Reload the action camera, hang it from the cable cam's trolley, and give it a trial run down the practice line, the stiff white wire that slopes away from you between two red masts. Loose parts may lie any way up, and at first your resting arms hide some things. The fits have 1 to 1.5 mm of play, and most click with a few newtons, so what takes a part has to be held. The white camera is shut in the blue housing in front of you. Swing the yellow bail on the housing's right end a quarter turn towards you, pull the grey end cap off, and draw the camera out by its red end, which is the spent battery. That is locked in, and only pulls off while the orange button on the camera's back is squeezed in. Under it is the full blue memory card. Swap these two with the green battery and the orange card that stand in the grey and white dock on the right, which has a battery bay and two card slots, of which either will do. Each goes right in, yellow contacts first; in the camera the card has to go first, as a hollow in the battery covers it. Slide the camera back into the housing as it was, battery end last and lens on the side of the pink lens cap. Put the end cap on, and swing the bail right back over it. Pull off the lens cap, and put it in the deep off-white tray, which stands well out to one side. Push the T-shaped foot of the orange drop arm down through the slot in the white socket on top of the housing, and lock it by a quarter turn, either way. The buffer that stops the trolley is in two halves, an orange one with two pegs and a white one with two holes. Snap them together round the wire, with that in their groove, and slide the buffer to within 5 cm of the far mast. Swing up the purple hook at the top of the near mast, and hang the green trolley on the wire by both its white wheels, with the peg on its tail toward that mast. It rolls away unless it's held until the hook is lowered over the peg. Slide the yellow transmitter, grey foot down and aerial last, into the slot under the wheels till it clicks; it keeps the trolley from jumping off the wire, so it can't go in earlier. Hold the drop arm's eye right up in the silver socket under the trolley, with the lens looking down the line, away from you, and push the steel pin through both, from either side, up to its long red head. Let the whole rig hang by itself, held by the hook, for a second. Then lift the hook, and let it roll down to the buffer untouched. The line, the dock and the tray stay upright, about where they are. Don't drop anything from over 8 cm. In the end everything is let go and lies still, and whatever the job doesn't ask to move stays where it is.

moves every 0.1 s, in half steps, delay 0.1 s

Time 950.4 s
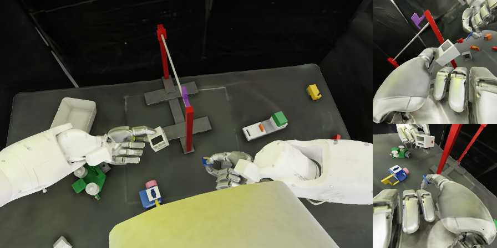C565 R513658295411522540508422562002e621589264 L478654313596473504527595488026e410585249

hold
hold
hold
R501504504498504502500e500504500
R505510515489510504500e500512498
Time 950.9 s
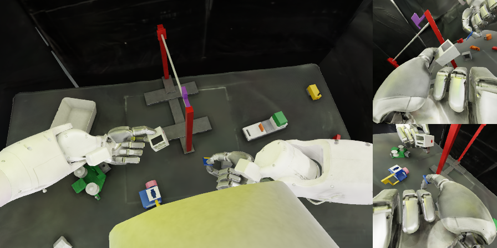C565 R513658295412523541509422562002e621589264 L478654313596473504527595488026e410585249

R512520529480520506500e501520496
R520530541469530510500e501528494
R527538553462538514500e502536490
R536542559457544517500e503540486
